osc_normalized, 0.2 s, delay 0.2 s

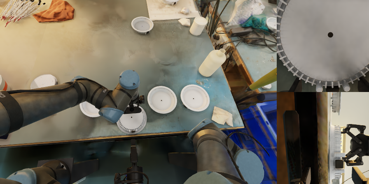R 131 12 7, 99 0 -10, 10 0 99, 68. L 327 13 13, 0 0 -100, -2 100 0, 87. Camera 82 22 731, 41 -8 -91, -8 -100 5

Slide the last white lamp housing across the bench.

[0.000, 0.000, 0.000, 0.000, 0.000, 0.000, -0.55, -0.069, 0.000, 0.012, 0.000, 0.000, 0.000, -0.99]
